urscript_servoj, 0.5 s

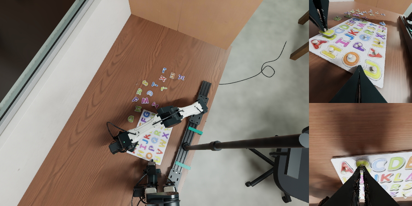R joints 50 144 123 -70 0 51, 311 110 33, 0 -3 -100, -2 -100 3, 8. L joints 26 94 9 -12 62 89, 155 165 19, 34 -81 -47, -89 -44 13, 0. Camera 166 119 1115, 11 -27 -96, -92 -39 0
servoj([0.8714, 2.5088, 2.1410, -1.2186, 0.0041, 0.8929]) # right
rq_move(233) # right
servoj([0.4458, 1.6370, 0.1503, -0.2072, 1.0785, 1.5508]) # left
rq_move(255) # left

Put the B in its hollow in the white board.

servoj([0.8864, 2.5123, 2.1454, -1.2229, -0.0081, 0.9018]) # right
rq_move(255) # right
servoj([0.4487, 1.6435, 0.1524, -0.2092, 0.9550, 1.5460]) # left
